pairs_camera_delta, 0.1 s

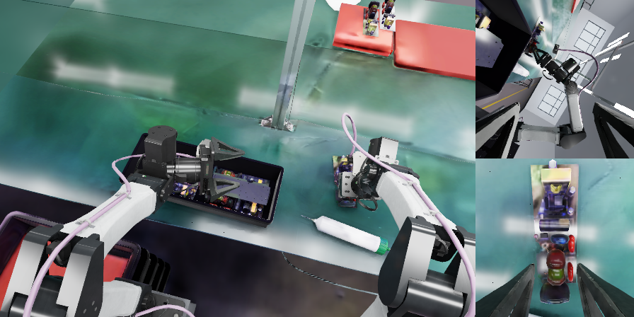R 327 89 821, 3 20 98, 99 10 -5, 49. L -3 26 670, 97 0 22, 12 -84 -54, 87. Camera 814, 0 -47 -89

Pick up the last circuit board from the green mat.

R: position x=-1 y=+3 z=+8 rotation rx=-0.6 ry=-0.5 rz=-0.5 grip=-1 | L: position x=+0 y=+0 z=+0 grip=+1
